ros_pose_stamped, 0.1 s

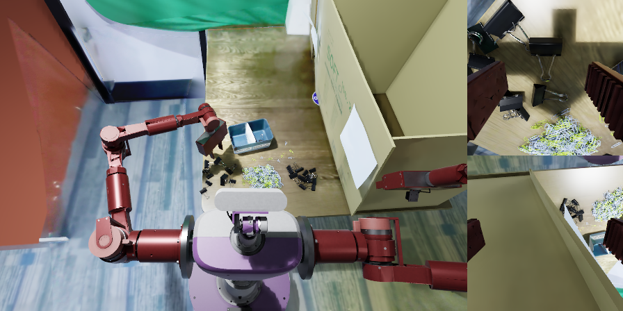R 186 -472 443, 31 5 -95, -2 100 5, 92. L 514 120 89, -8 -11 -99, 81 -59 0, 57. Camera -181 38 1262, 50 0 -87, 0 -100 0
right_pose: {position: {x: 0.1858, y: -0.4723, z: 0.4426}, orientation: {x: -0.008, y: 0.987, z: 0.026, w: 0.159}}
right_gripper: {position: 0.0920}
left_pose: {position: {x: 0.5143, y: 0.1196, z: 0.0891}, orientation: {x: 0.888, y: 0.454, z: -0.061, w: 0.031}}
left_gripper: {position: 0.0568}

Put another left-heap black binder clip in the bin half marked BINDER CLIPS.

left_pose: {position: {x: 0.5133, y: 0.1196, z: 0.0738}, orientation: {x: 0.889, y: 0.452, z: -0.061, w: 0.030}}
left_gripper: {position: 0.0570}
